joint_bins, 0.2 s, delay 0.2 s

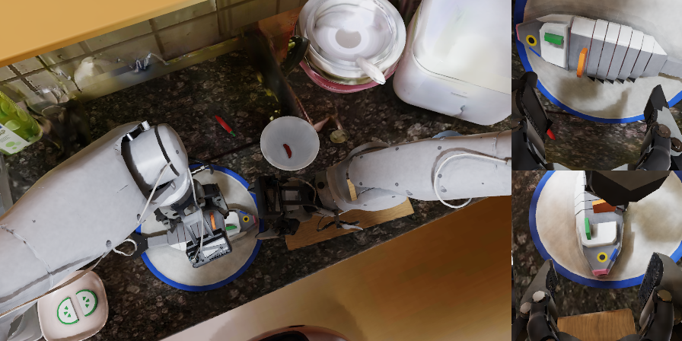R joints 26 -51 -61 -102 -10 -18 -19, 394 -63 69, 16 83 -54, 97 -23 -7, 87. L joints -28 -83 45 -75 103 -35 47, 426 42 88, -14 -12 -98, -6 99 -11, 96. Camera 238 -5 812, 31 -12 -94, -35 -94 0

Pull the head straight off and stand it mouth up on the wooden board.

121 130 130 132 113 135 114 186 128 117 132 136 136 135 140 203
